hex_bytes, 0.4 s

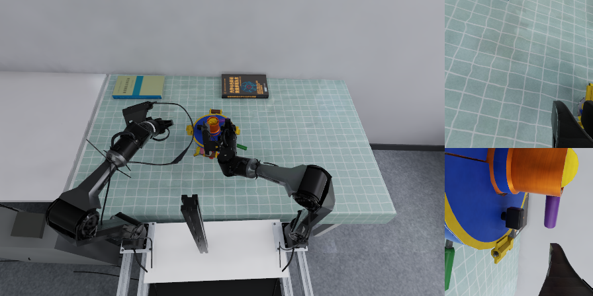R 34 730 542, 2 35 93, -7 -93 36, 31. L -228 714 534, 3 73 69, 96 -21 18, 17. Camera 968, 1 85 52, 100 -2 0

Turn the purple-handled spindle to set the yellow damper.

80C8018007ED7FB802AEF800800800800800800D52
